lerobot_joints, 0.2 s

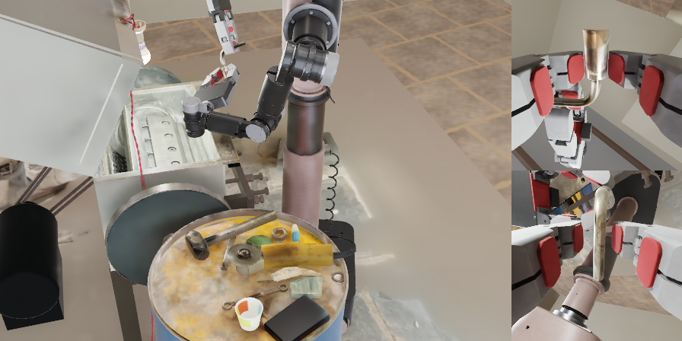R joints -17 83 -145 83 94 -102 -99, 285 -116 291, -31 41 -86, -19 -91 -36, 45. L joints -104 -103 109 -68 -84 74 -110, 309 -109 216, -11 -99 0, 92 -10 -39, 25. Torso joints 206. Base. Head 24 60. Camera -18 1990 1378, 8 -79 -61, -99 -10 0
{"right_j1.pos": -17.0, "right_j2.pos": 83.1, "right_j3.pos": -144.7, "right_j4.pos": 83.1, "right_j5.pos": 94.1, "right_j6.pos": -102.0, "right_j7.pos": -99.4, "right_grip.pos": 42, "left_j1.pos": -103.9, "left_j2.pos": -102.8, "left_j3.pos": 108.6, "left_j4.pos": -68.5, "left_j5.pos": -83.8, "left_j6.pos": 74.1, "left_j7.pos": -110.5, "left_grip.pos": 23, "t1.pos": 206.0, "forward.pos": 0.0, "left.pos": 0.0, "turn_left.pos": 0.0, "pan.pos": 23.9, "tilt.pos": 59.9}

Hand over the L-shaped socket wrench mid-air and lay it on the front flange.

{"right_j1.pos": -17.9, "right_j2.pos": 83.6, "right_j3.pos": -143.5, "right_j4.pos": 83.6, "right_j5.pos": 93.0, "right_j6.pos": -103.1, "right_j7.pos": -98.8, "right_grip.pos": 42, "left_j1.pos": -103.9, "left_j2.pos": -102.8, "left_j3.pos": 108.6, "left_j4.pos": -68.5, "left_j5.pos": -83.8, "left_j6.pos": 74.1, "left_j7.pos": -110.5, "left_grip.pos": 23, "t1.pos": 206.0, "forward.pos": 0.0, "left.pos": 0.0, "turn_left.pos": 0.0, "pan.pos": 23.8, "tilt.pos": 59.8}
